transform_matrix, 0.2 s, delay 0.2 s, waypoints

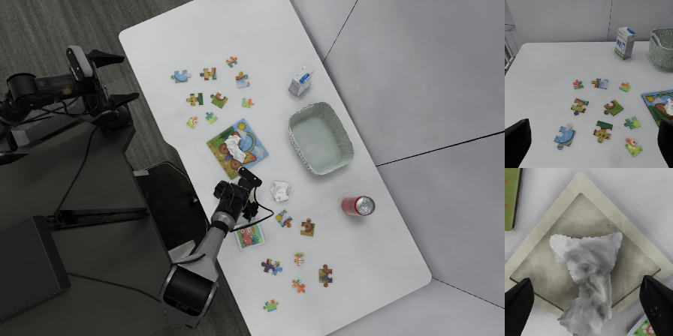R 241 -93 27, -2 -2 -100, 50 -86 1, 84. L 114 303 250, 88 -1 -47, 0 -100 1, 100. Camera 275 -124 1032, 5 10 -99, 91 -40 1
right matrix: 0.864 0.504 -0.016 0.241 0.503 -0.864 -0.018 -0.093 -0.023 0.007 -1.000 0.027; gripper: 0.084
left matrix: 0.467 -0.005 0.884 0.114 0.006 -1.000 -0.009 0.303 0.884 0.009 -0.467 0.250; gripper: 0.100

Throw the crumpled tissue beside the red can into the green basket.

right matrix: 0.863 0.506 -0.013 0.239 0.505 -0.863 -0.016 -0.094 -0.019 0.007 -1.000 0.022; gripper: 0.071
